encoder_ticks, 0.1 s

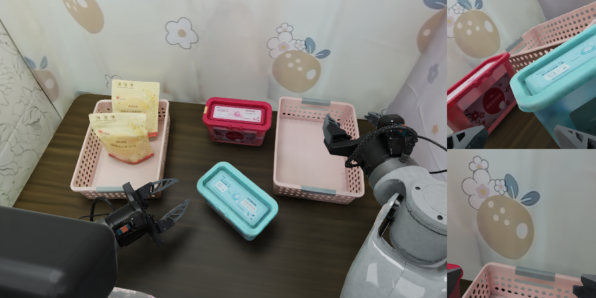R joints -95 -80 123 -128 2 48 47, 457 -302 249, 93 27 -26, 27 -96 -2, 79. L joints 131 -63 -77 -127 23 -9 -11, 304 31 105, 75 -64 -16, -62 -60 -50, 44. Camera 47 -128 703, 54 11 -83, 18 -98 -2
968,1138,3450,587,2072,2598,2588,79,3543,1330,1177,600,2305,1949,1918,44

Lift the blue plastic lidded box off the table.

968,1138,3450,587,2072,2598,2588,79,3543,1330,1188,604,2320,1950,1921,44
